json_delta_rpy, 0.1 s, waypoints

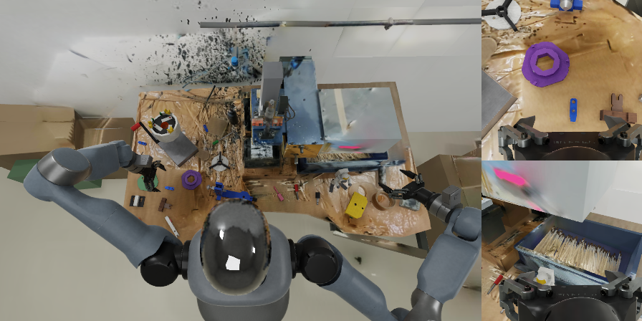R 294 -572 282, 70 40 -60, 49 -87 -2, 103. L 352 357 71, -9 -31 -95, -99 14 4, 102. Camera -16 -15 1283, 36 1 -93, -1 -100 -1

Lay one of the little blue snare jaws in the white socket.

{"left": {"position": {"x": 0.1, "y": 4.0, "z": -2.0}, "rotation": {"roll": -0.1, "pitch": 0.0, "yaw": 0.0}, "grip": 1.00}}
